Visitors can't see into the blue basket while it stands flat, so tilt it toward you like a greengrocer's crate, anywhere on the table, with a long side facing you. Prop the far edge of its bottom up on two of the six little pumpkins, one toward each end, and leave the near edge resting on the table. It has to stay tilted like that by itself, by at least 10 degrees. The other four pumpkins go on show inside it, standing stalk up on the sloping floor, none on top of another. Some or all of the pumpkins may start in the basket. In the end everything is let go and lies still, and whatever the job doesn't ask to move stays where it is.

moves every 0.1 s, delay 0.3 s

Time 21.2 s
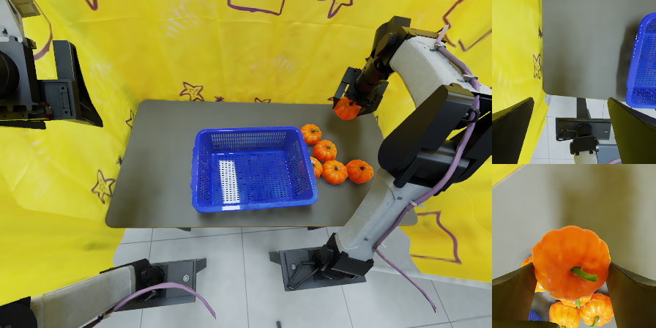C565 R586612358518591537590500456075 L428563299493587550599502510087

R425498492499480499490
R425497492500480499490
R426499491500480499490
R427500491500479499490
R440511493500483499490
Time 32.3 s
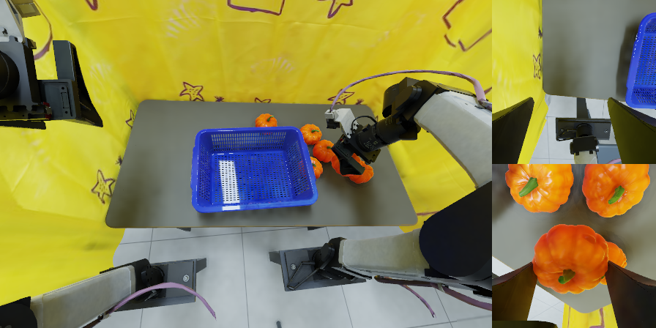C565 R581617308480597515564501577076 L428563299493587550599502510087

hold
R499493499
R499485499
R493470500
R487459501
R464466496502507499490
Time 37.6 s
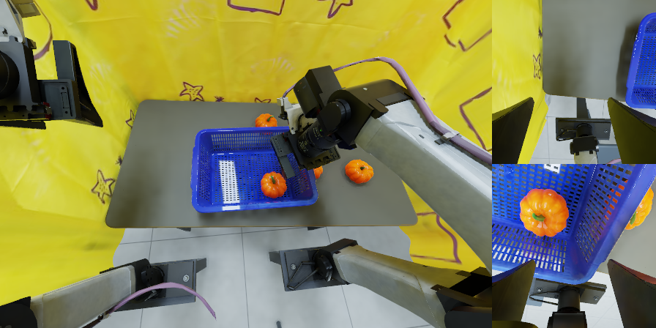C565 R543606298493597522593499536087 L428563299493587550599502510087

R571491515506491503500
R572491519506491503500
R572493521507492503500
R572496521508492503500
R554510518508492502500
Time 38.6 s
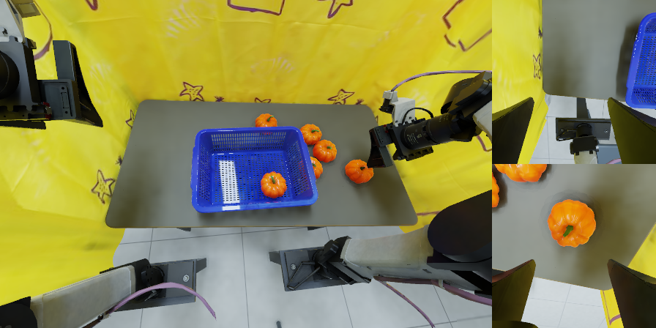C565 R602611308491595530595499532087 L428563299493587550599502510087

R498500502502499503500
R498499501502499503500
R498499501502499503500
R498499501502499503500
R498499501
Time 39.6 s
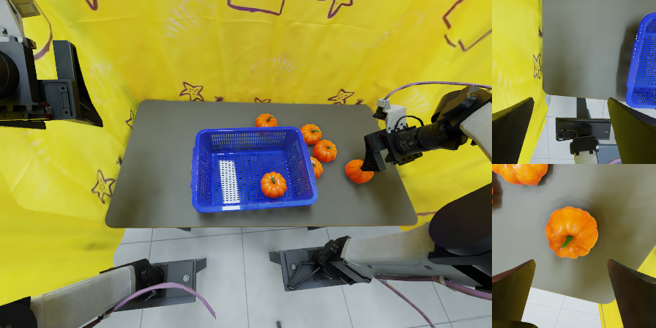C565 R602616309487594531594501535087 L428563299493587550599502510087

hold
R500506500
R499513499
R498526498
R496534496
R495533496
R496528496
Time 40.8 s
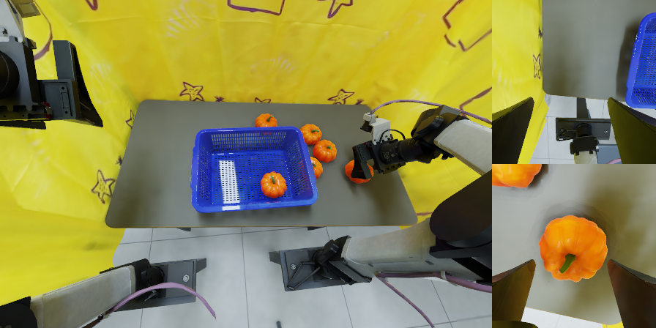C565 R601630308487594532593501536087 L428563299493587550599502510087

R499507500
R498503499
R499502500
R499502500
R499502500
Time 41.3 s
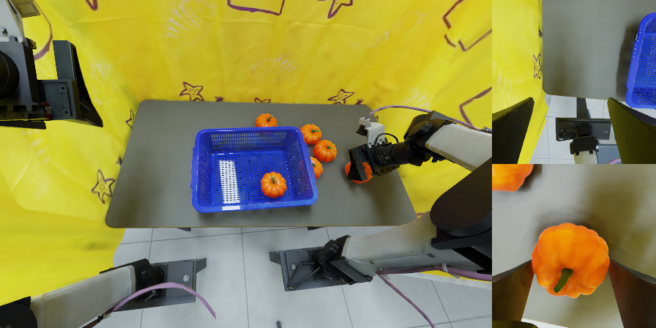C565 R602635309487594531593502536087 L428563299493587550599502510087

R499502499
R499502499
hold
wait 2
R500499500500501499460
R500500500500501499460
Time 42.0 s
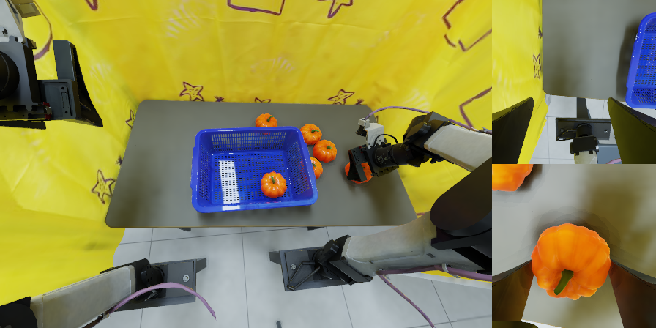C565 R602635309487594531593501536087 L428563299493587550599502510087

R500499500500500500460
R500499500500500500460
R500499500500500499460
hold
R501492501
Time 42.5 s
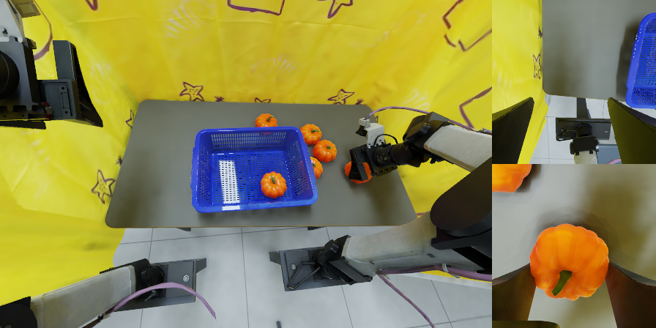C565 R602636309487594531594501535075 L428563299493587550599502510087

R502485503
R503475505
R506464509
R509453514505500497490
R508446513506500496490
R507450510507499496490
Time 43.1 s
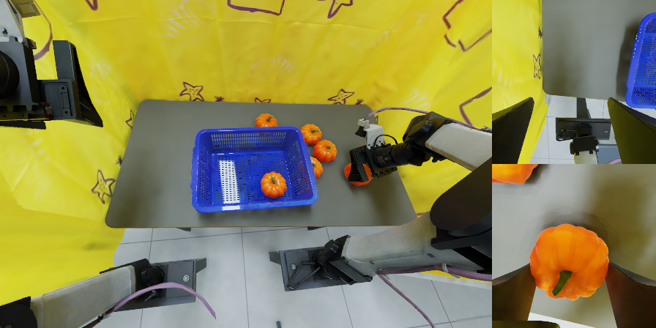C565 R600634307485595527594506534075 L428563299493587550599502510087

R505457507507499496490
R504470506506499497490
R504479507505500497490
R505483507505500497490
R505484507505499497490
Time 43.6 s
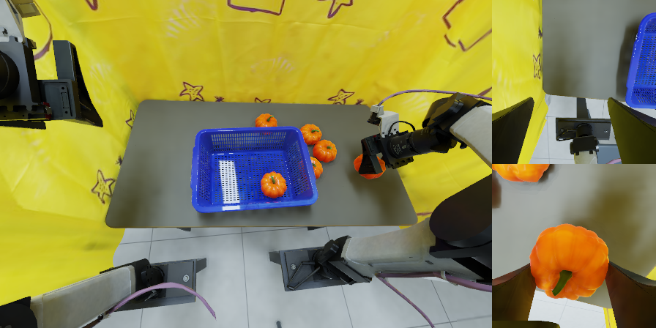C565 R601621307485595527594505534075 L428563299493587550599502510087

R505484507505499497490
R505484507505499497490
R504486506504500498490
R502491504503500499490
R501497502
hold
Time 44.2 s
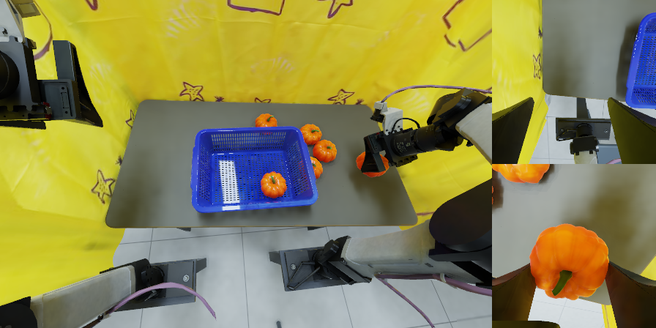C565 R601618308487595529594503534075 L428563299493587550599502510087

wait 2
R499491500
R499483500
R492469501
R483460500
R459467497
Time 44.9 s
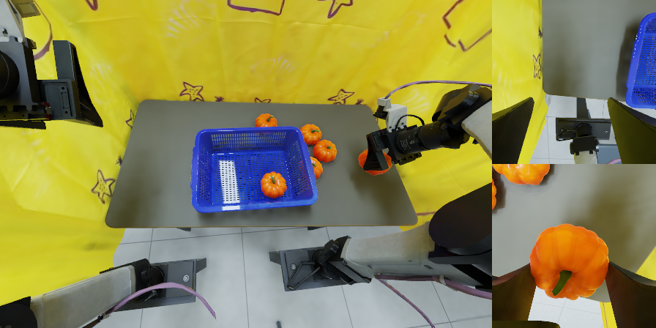C565 R601615308487594530594502534075 L428563299493587550599502510087

R439479495
R424493488
R421506482496505501490
R424512481494507501490
R426513481494509500490
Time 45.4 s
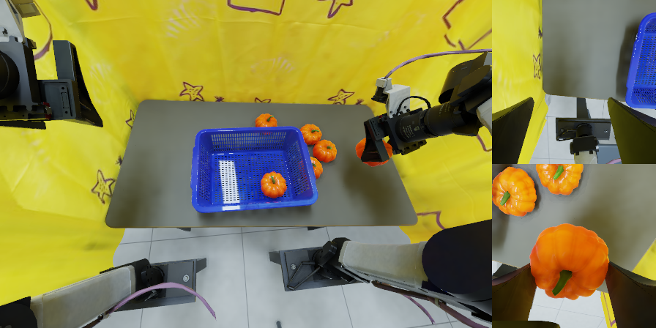C565 R586600308487593534592499540075 L428563299493587550599502510087

R428512482495510500490
R428511482495512499490
R430511483495513499490
R430512484496513498490
R431512486497514497490
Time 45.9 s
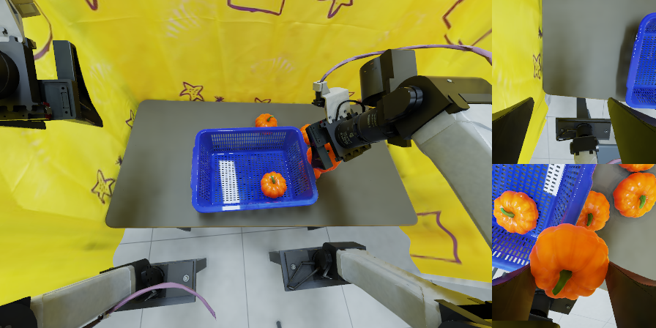C565 R551600302483593533589500545075 L428563299493587550599502510087

R430511490497514497490
R431513496500513497490
R433515498501513497490
R451531499501512497490
R467545500502511497490
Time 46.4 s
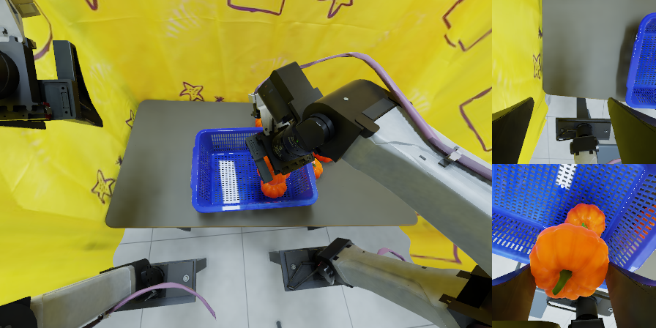C565 R518601294483594529589503545075 L428563299493587550599502510087

R490556500501509496490
R506567495499507493490
R512563495498505492490
R512553495498504492490
R510543496498503492490
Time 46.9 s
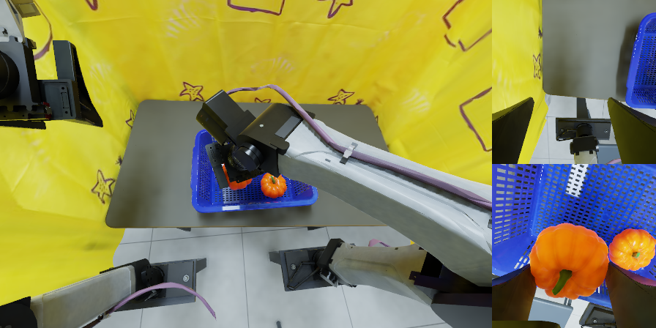C565 R499612293481592533592506539075 L428563299493587550599502510087

R510538496498502493490
R510536496499502493490
R510535495499502493490
R509529497499502493490
R507524498499502493490
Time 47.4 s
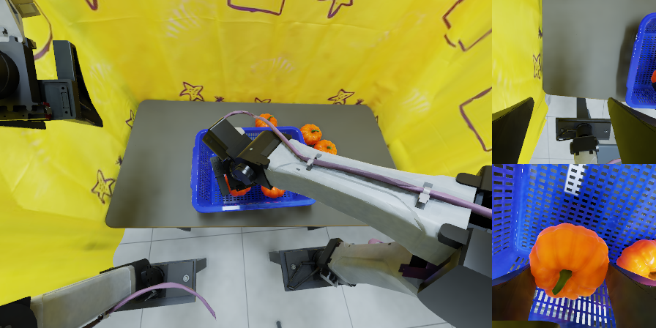C565 R499626293483593532593505537075 L428563299493587550599502510087

R507519499499502494490
R508517498499502494490
R507515498500502494514
R507514498500502494513
R507514498500502495512
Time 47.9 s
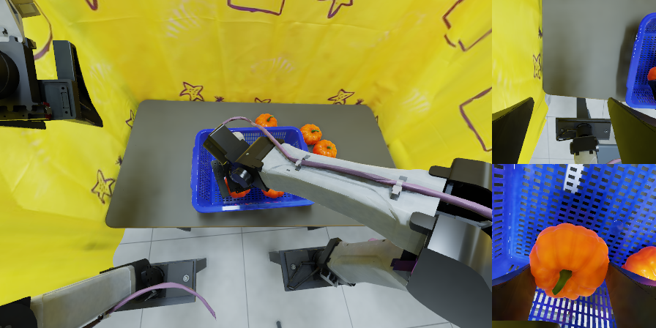C565 R499630293484593532593504536075 L428563299493587550599502510087

R507514499500502495500
R507513498500501495500
R507510497499501496500
R504506498
R502502500
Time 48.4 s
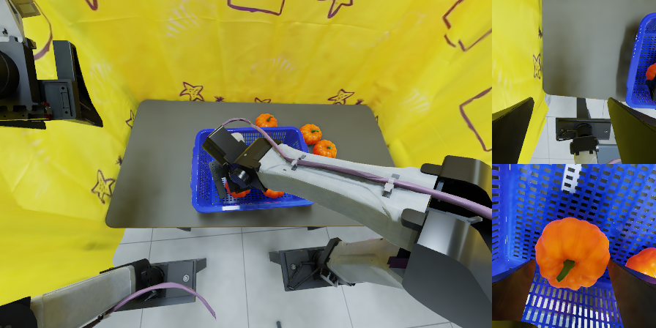C565 R499632294486594532593502536087 L428563299493587550599502510087

hold
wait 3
R497492502
R495483505
R492472507
R486462512502500503500
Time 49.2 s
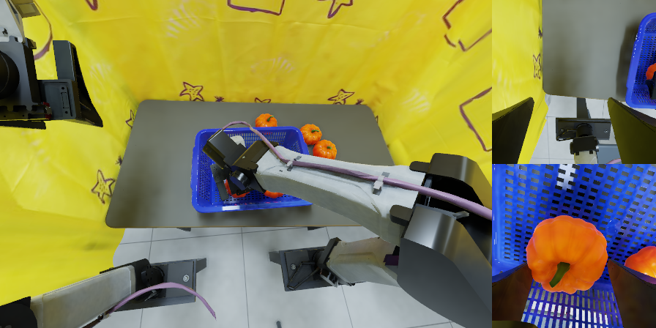C565 R501634293489594532594499535087 L428563299493587550599502510087

R487453511503500504500
R490448509503500504500
R505439513504502505500
R518431518506504506500
R543443525507507507500
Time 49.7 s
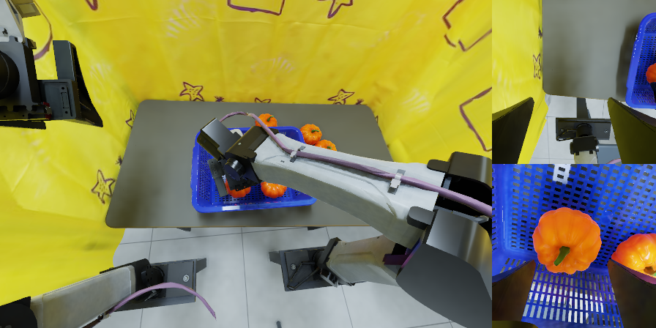C565 R501626293493596528594496535087 L428563299493587550599502510087

R560460531508509507500
R572477532506508504500
R575490528504507502500
R572494528503505502500
R570493528504504502500
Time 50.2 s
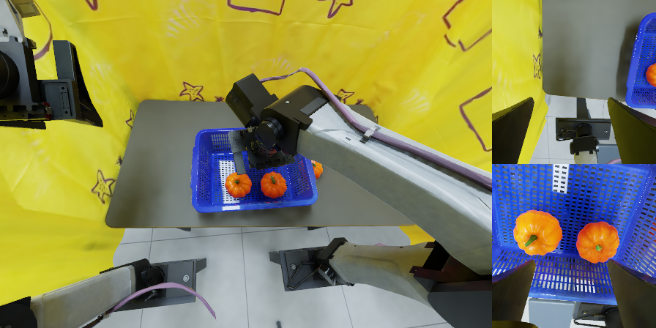C565 R516608302494594534598498521087 L428563299493587550599502510087

R569491529504503502500
R568491530504503502500
R568493533505504502500
R567493538506504502500
R556501534506502502500
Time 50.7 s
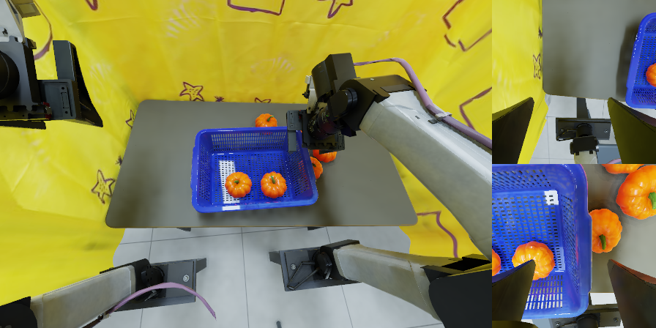C565 R549608315501593536600498501087 L428563299493587550599502510087

R544509530506500501500
R523514519504497501500
R507515510503495502500
R499509503502495502500
R497505499500496502500
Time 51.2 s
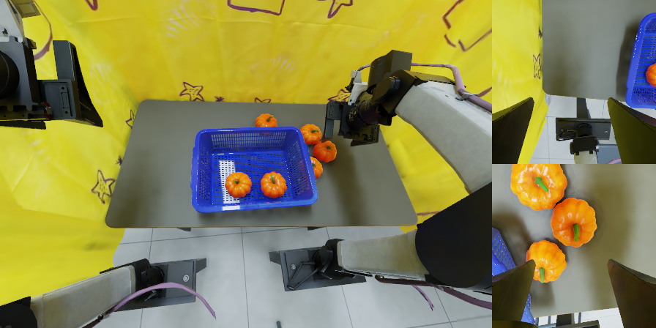C565 R576613326507592539599498488087 L428563299493587550599502510087

R498500500500497502500
R499499501501497502500
R499499502501497502500
R498499502501497502500
R498499501
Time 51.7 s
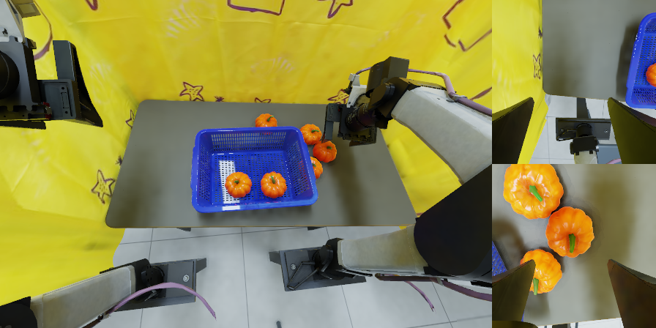C565 R577616328506591541599498490087 L428563299493587550599502510087

hold
hold
hold
hold
hold
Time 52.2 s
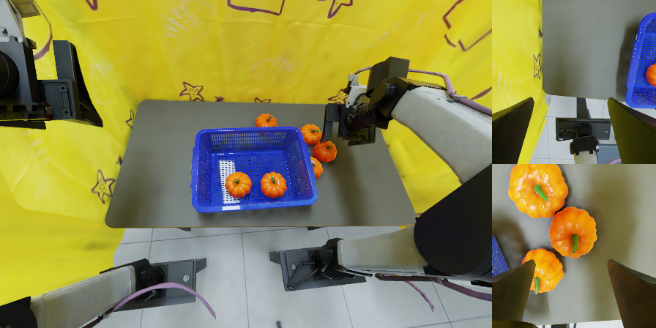C565 R576616328503591541600500493087 L428563299493587550599502510087

R501506502
R501512503
R500526500
R499537496497501500500
R499536494496501500500
R498531494496501500500
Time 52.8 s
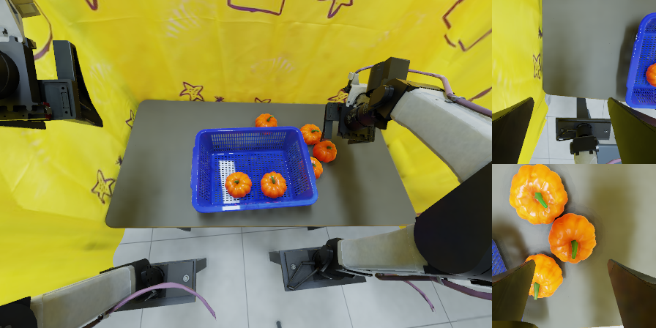C565 R576618330503590544600500493087 L428563299493587550599502510087

R499524496
R500521496
R500520498
R501520500
R500514500
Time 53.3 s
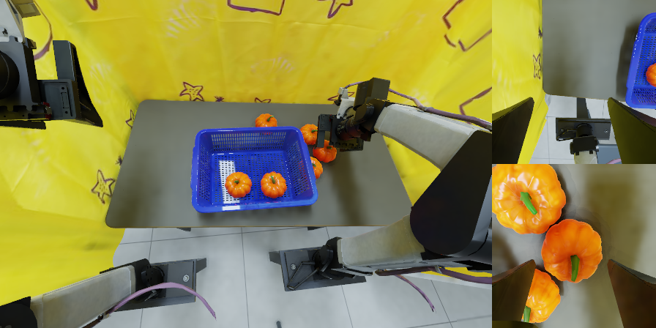C565 R576630330503590543600500493087 L428563299493587550599502510087

R500509497
R500504497
R500503497
R500503497
R500503497
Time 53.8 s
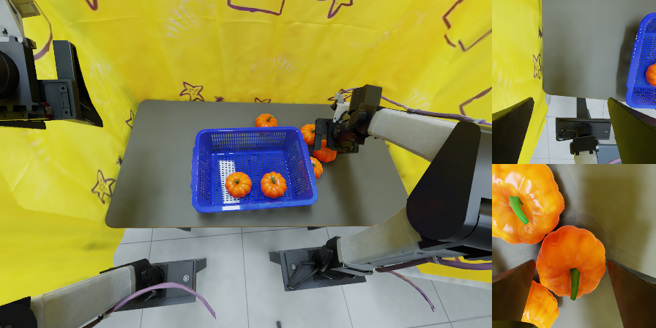C565 R576635330503591542600500493087 L428563299493587550599502510087

R500502498
R500501499
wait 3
R500501499500500500460
R500501499500500500460
R500500500500500500460
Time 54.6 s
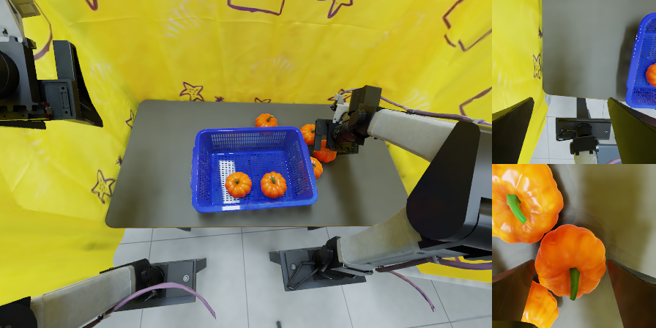C565 R577635330503591541600500492087 L428563299493587550599502510087

R500500500500500500460
R500500500500500500460
R500500500500500500460
R500493502
R501486504
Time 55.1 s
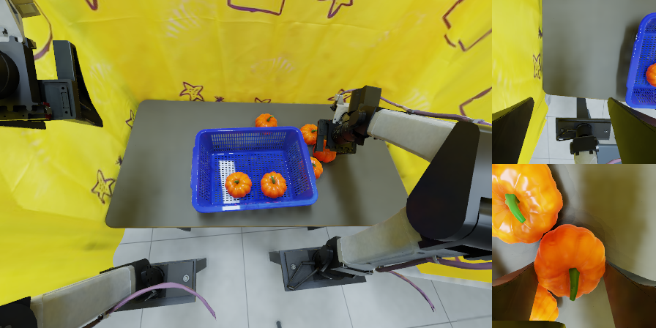C565 R577635330503591541600500492072 L428563299493587550599502510087

R501476505
R502465510
R503452515506500499490
R503444516508500499490
R502446512508500499490
R502449510509500499490
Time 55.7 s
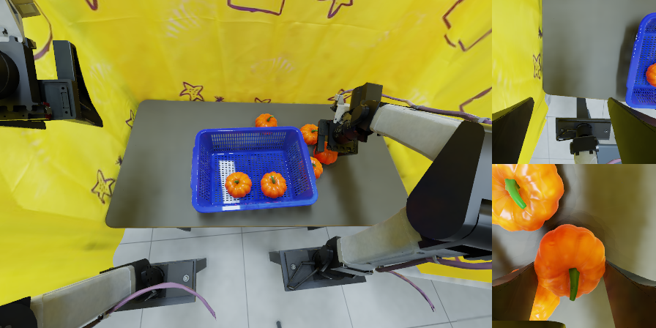C565 R576633327502594535600501492072 L428563299493587550599502510087

R502461509509500499490
R502470509508500499490
R501476509507500499490
R501477509507499499490
R502477510507500499490
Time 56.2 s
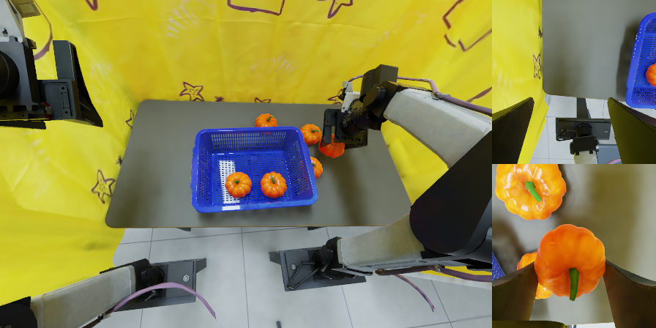C565 R576622328502593535600501492072 L428563299493587550599502510087

R502477510507500499490
R501480508506500499490
R500487505504499500490
R500495501
hold
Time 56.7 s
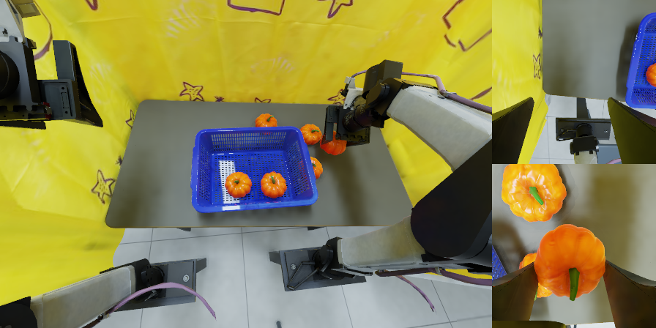C565 R577619329503592539600500492072 L428563299493587550599502510087

hold
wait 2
R499492501
R499483501
R490469500
R480460498
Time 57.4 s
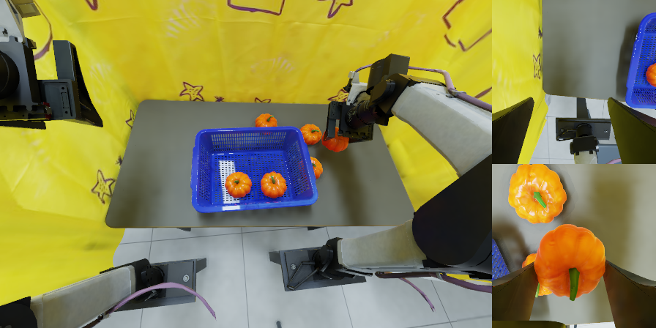C565 R577616330503591541600500492072 L428563299493587550599502510087

R455467493
R434477492504501499490
R423491485502503499490
R424501480499506499490
R429512477497509499490
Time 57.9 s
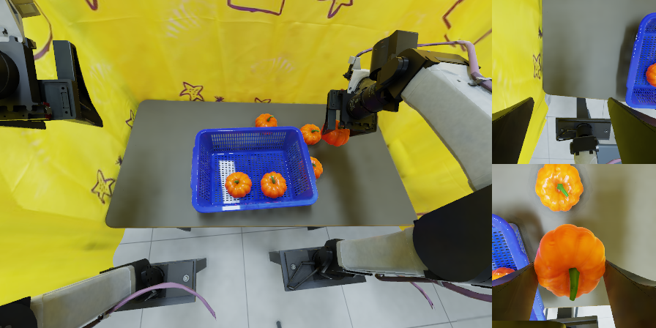C565 R567604328501591541600501496072 L428563299493587550599502510087

R433520477497510498490
R450535480497510498490
R467550484497510497490
R489564488496510496490
R500571489496508495490
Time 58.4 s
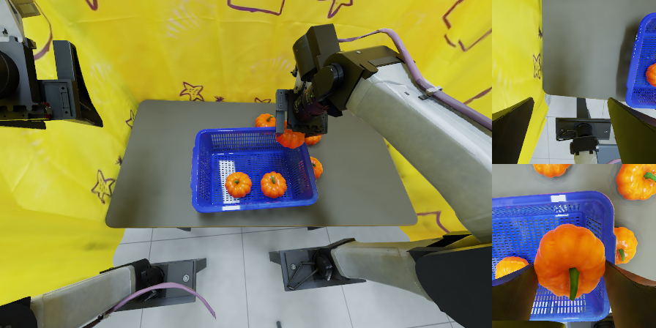C565 R532601322497590544600503501072 L428563299493587550599502510087

R507566490495506494490
R508557489494504494490
R507546491495502495490
R506541491496502495490
R507539490495502495490
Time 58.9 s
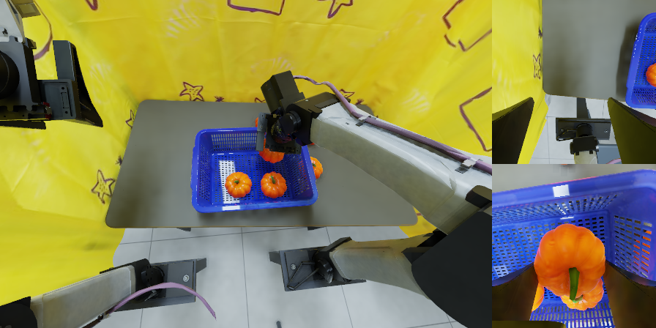C565 R525619320499589545600504494072 L428563299493587550599502510087

R507538490495502495490
R506531492495501495490
R505524494495501495490
R505519494496501495490
R504517495497501496490
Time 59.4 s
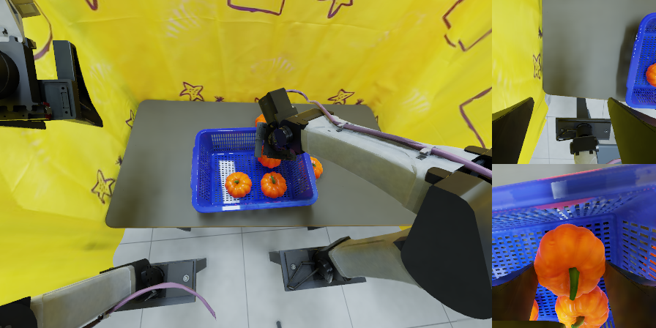C565 R525629320500589545600504493072 L428563299493587550599502510087

R504515495497501496516
R504515495497501496516
R505515495497501496514
R504514495497501496500
R504512495498501497500
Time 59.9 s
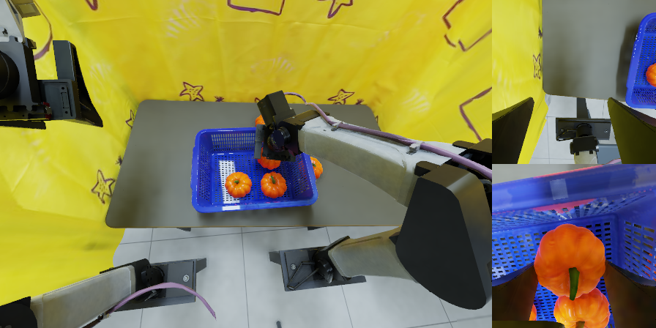C565 R525631320500590544600503493079 L428563299493587550599502510087

R503509495
R503506495
R502504497
R501502499
hold
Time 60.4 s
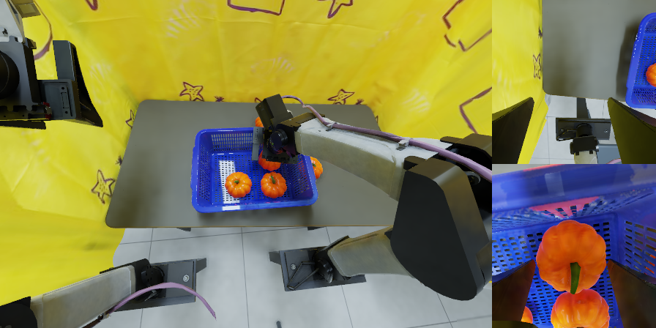C565 R526634319503591542600500493087 L428563299493587550599502510087

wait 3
R498492503
R497484507
R496473509
R493462515503500502500
R493453515504500502500
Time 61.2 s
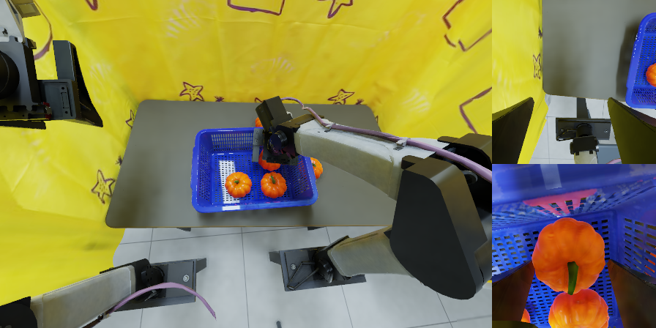C565 R527634318504591540600499492087 L428563299493587550599502510087

R494447513505500502500
R501437516506503503500
R509430518507505503500
R525440525510517503500
R539455530512528502500
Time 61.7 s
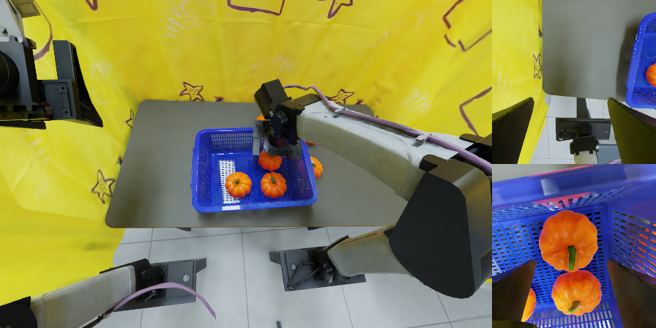C565 R527624318507593535600496492087 L428563299493587550599502510087

R551471533510536500500
R555479537509539499500
R556485543508540498500
R557491542506540498500
R553493539507540497500
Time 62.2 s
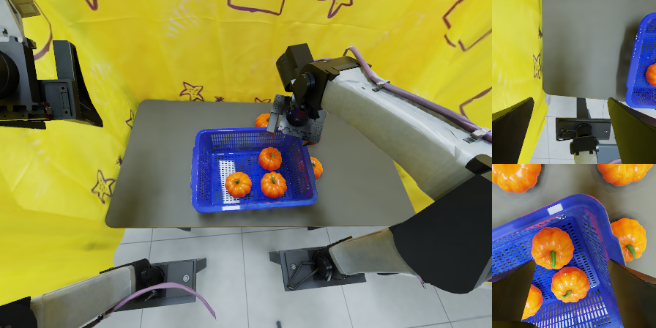C565 R539609327517591538594497465087 L428563299493587550599502510087

R549492537508541497500
R541501532508532497500
R536510529508524498500
R524515518505514499500
R514515512504508499500
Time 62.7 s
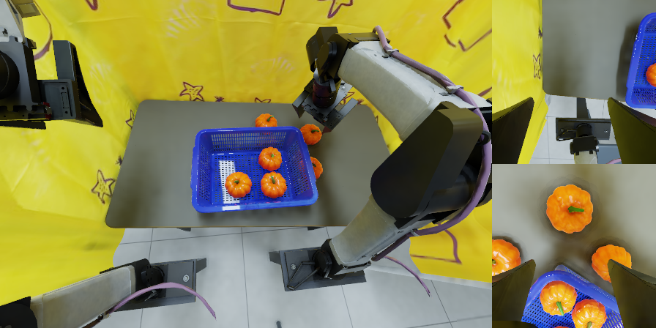C565 R559610341538589527565495424087 L428563299493587550599502510087

R508506506503504499500
R506504500
R505501499
R505500499
R505500499
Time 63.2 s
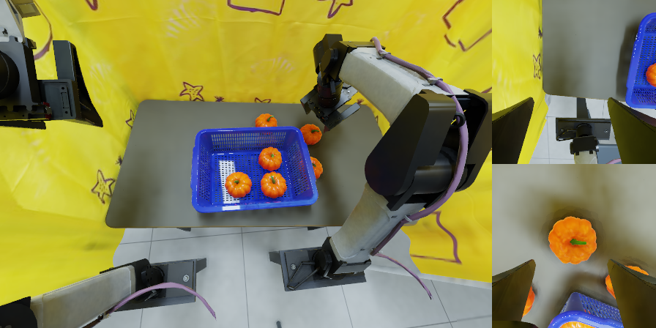C565 R566616347542587525552499415087 L428563299493587550599502510087

R505500499
R505500499
R503500499
hold
hold
R501507499
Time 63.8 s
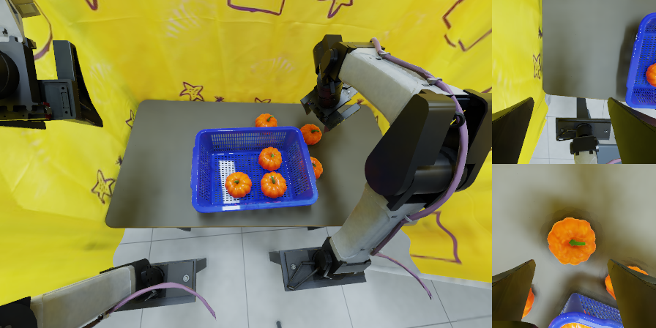C565 R566616347543587525552499414087 L428563299493587550599502510087

R500514499
R500524498
R499530498
R499530497
R499526497
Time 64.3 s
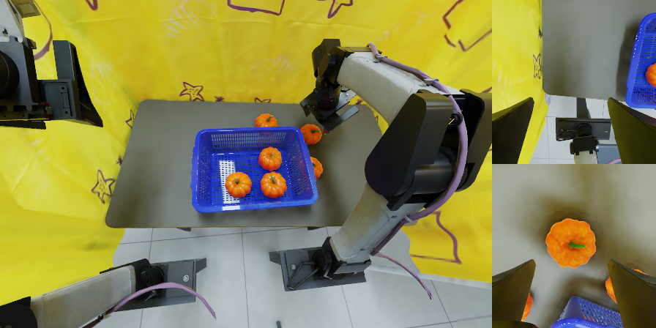C565 R567619347543586525551499414087 L428563299493587550599502510087

R499520499
R499517500
R499516503
R499517505
R499511504
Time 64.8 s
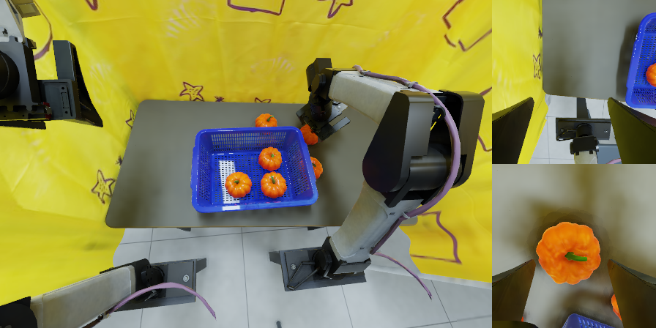C565 R567630346543587525551499414087 L428563299493587550599502510087

R499506501
hold
hold
hold
hold
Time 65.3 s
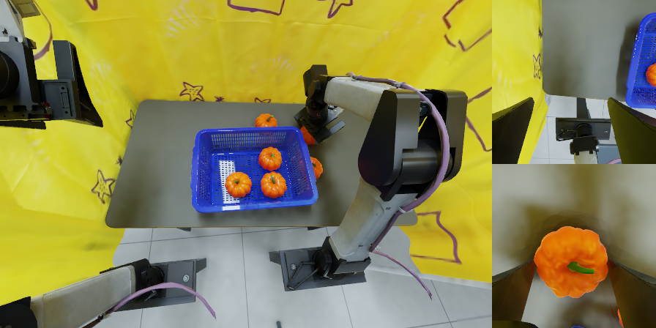C565 R567635347544587524551498414087 L428563299493587550599502510087

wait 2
R499500501500500500460
R500500501500500500460
R500500501500500500460
R500500501500500500460
R500500501500500500460
R500500501500500500460
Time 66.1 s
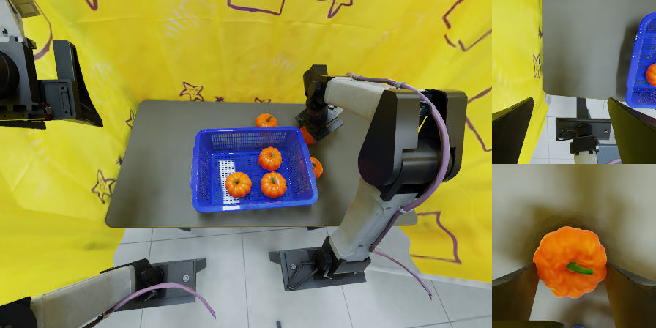C565 R567635347543587524551498414072 L428563299493587550599502510087

R500493503
R500486505
R500475507
R500466511
R500457511504500500490
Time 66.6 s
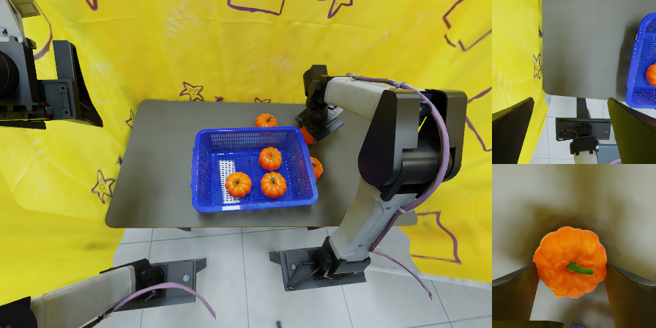C565 R567635347544587523551497414072 L428563299493587550599502510087

R500452508504500500490
R499455505505500501490
R499458504506500501490
R499466503507500501490
R499469505508500501490
